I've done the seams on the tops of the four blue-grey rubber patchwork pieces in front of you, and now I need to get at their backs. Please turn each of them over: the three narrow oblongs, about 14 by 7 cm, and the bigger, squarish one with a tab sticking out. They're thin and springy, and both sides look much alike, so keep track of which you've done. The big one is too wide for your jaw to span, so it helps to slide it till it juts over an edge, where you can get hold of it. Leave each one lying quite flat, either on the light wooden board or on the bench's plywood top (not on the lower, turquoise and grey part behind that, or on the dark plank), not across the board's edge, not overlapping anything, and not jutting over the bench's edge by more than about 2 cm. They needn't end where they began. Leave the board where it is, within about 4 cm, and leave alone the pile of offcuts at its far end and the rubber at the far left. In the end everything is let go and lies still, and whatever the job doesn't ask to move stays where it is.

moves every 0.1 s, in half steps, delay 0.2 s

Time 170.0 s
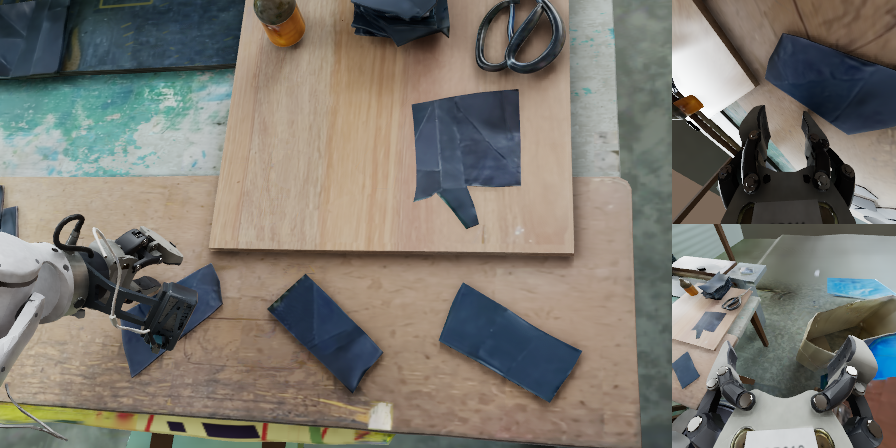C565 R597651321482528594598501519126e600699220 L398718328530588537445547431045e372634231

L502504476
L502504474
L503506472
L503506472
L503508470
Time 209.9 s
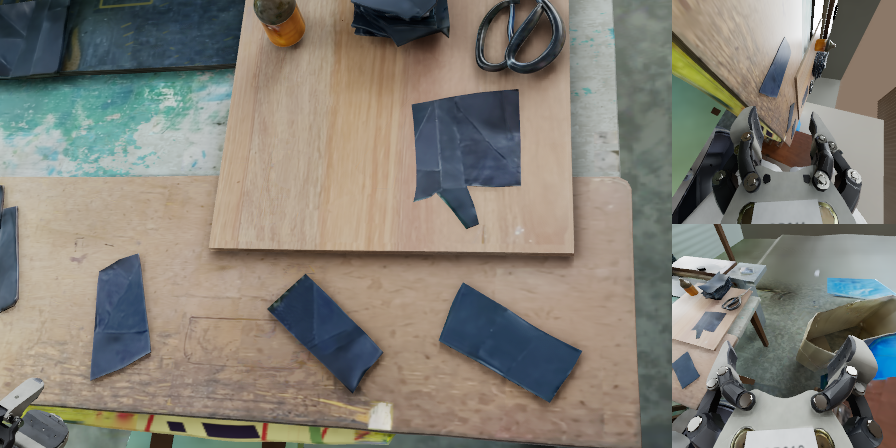C565 R597651321482528594598501519126e600699220 L373703287540540582517408536069e374617194

L495476488
L497486495
L498496500
hold
hold
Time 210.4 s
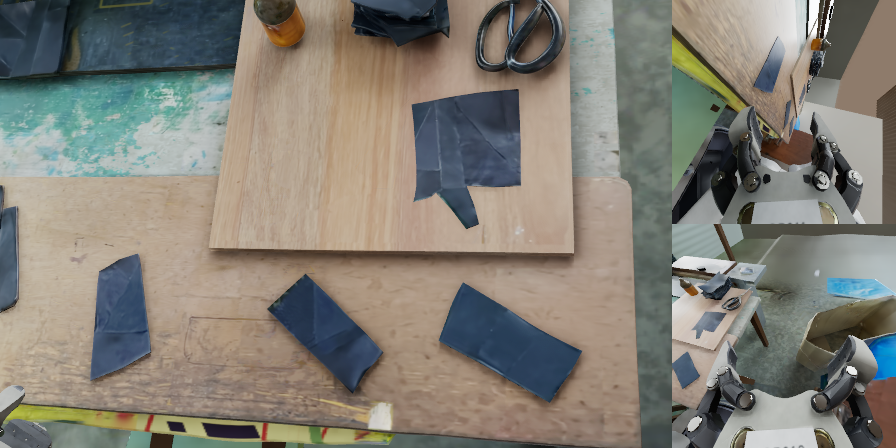C565 R597651321482528594598501519126e600699220 L372699285540540582518408536070e376615190

hold
hold
hold
hold
hold
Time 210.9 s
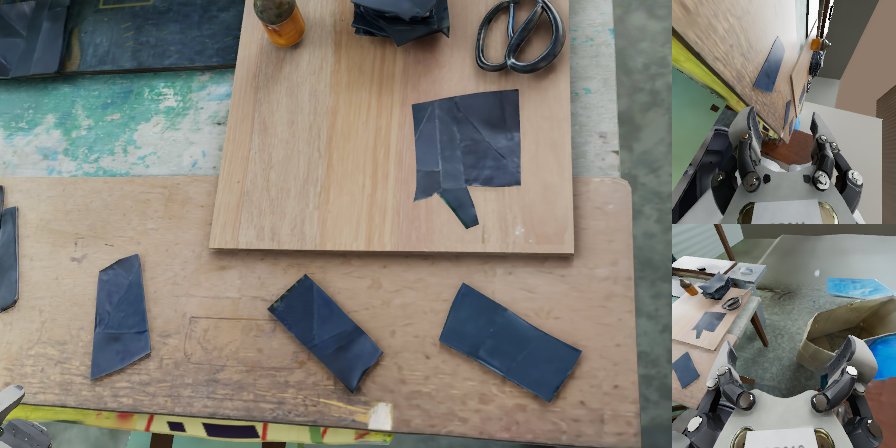C565 R597651321482528594598501519126e600699220 L372699285540540583518408536070e376615190

hold
hold
hold
hold
hold
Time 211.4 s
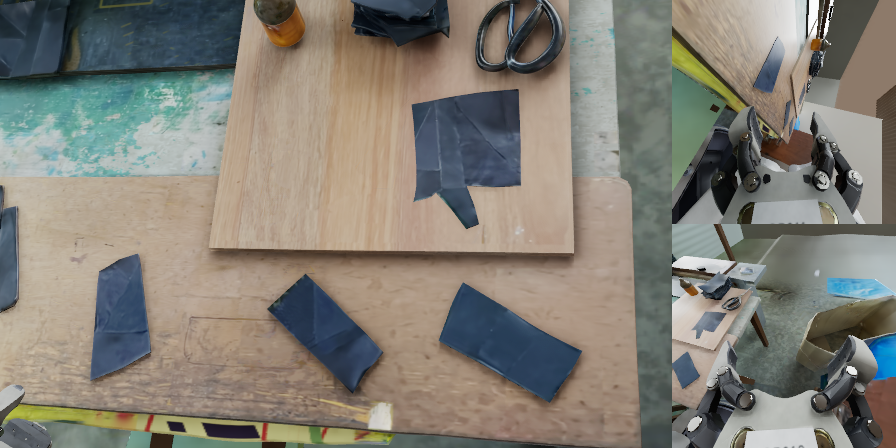C565 R597651321482528594598501519126e600699220 L372699285540540583518408536070e376615190

hold
